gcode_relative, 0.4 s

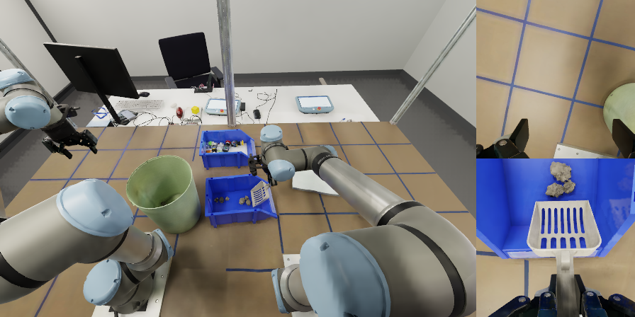R 391 -206 167, -1 -10 -100, 100 8 -1, 21. L 399 543 379, 0 0 -100, 25 -97 0, 88. Camera -100 -70 917, 65 2 -76, -1 -100 -3

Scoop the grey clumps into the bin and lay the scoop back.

T1 G91 G1 X2.2 Y5.6 Z-9.5 A-0.1 B-0.1 C0.0 S0.4
